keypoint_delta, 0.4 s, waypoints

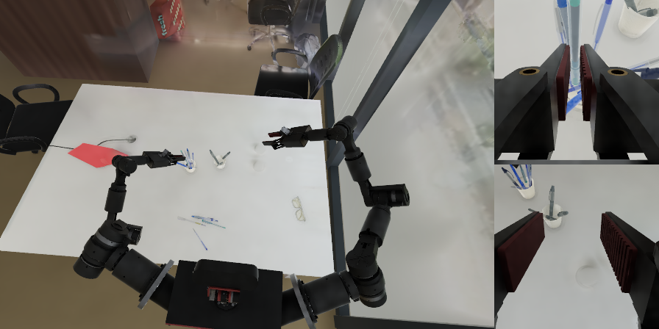R 119 1005 692, -64 67 38, 52 1 86, 47. L -334 1246 726, 58 68 46, 69 -11 -71, 8. Camera 1367, 2 88 48, 100 -2 0

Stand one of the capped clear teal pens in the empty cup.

R501498502498501496503501503 L500504500497502504503501497
